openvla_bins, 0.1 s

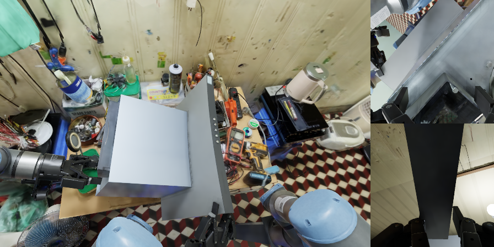R 106 243 550, 21 -97 11, -86 -23 -45, 38. L -273 162 621, 86 24 46, -37 -33 87, 87. Camera 979, 9 -48 -87

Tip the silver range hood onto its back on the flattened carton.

128 128 128 128 128 128 1 128 128 128 128 128 128 254
